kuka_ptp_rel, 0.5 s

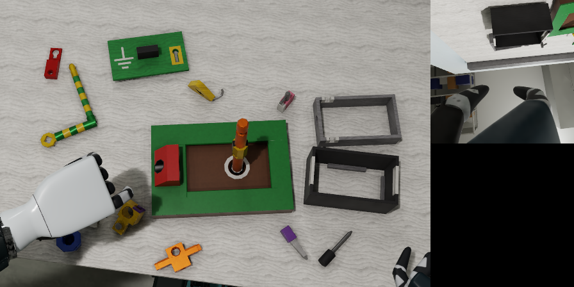R joints -51 -100 68 -48 -91 5 1, 352 -262 224, 87 8 -49, -3 99 11, 31, tips -6 67 201, 0 114 198, -12 80 139, -35 88 135, -57 99 133. L joints -71 78 -83 -35 45 1 3, 383 180 167, 32 -16 -93, 49 -82 31, 43, tips -16 74 181, -7 170 173, 5 111 123, 28 117 119, 51 127 115. Camera 196 -3 1006, 33 5 -94, 14 -99 0

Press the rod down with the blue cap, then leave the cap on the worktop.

R: PTP_REL {A1 -0.07, A2 0.00, A3 -0.02, A4 -0.25, A5 0.00, A6 0.00, A7 0.42}
R: GRIP(38.0)
L: PTP_REL {A1 5.91, A2 4.56, A3 1.87, A4 2.66, A5 -13.25, A6 -4.46, A7 -1.89}
L: GRIP(48.6)
